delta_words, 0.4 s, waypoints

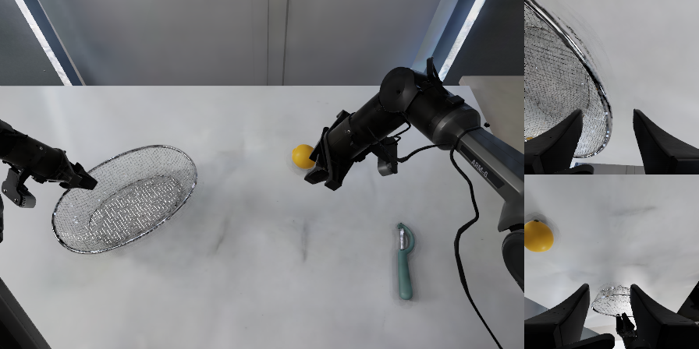R 97 533 388, -47 88 5, -24 -7 -97, 46. L -390 646 441, 38 91 17, -77 21 60, 57. Camera 714, 0 82 57, 100 0 0

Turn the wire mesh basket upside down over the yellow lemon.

R right 0 tipaway 0 open 1 L right 9 down 19 away 7 tipnear 1 cw 1 tipright 1 close 2
